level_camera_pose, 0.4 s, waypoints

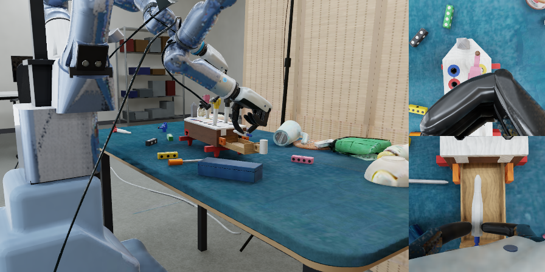R 117 174 997, -16 93 34, 90 0 44, 12, tips -5 99 110, -22 108 141, -25 79 89, -39 79 74, -58 82 68. L 19 51 1279, -15 98 15, 90 7 43, 30, tips 4 95 122, 24 119 144, 24 77 86, 39 75 74, 56 75 66. Camera 266, 0 18 98, 100 0 0
R529543499484593534590500544012t500500500i500500500m500500500r500500500l500500500 L505513570485598515590507543030t500500500i500500500m500500500r500500500l500500500

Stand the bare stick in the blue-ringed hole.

R530527504498596529572481567000 L493517582508599511582487555037t500501499
